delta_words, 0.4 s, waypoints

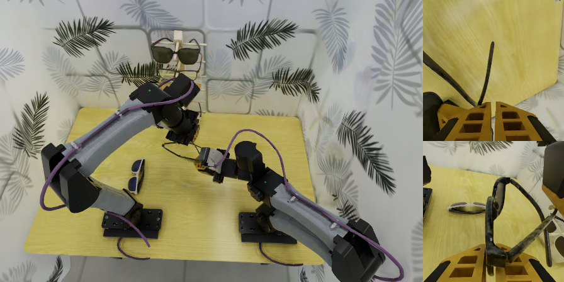R -46 695 341, -91 27 32, 25 -26 93, 4. L -60 653 412, 32 93 16, 40 -29 87, 0. Camera 871, 0 86 52, 100 0 0

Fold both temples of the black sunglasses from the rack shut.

R right 0 close 4 L left 21 down 17 near 9 tipnear 1 tipleft 4
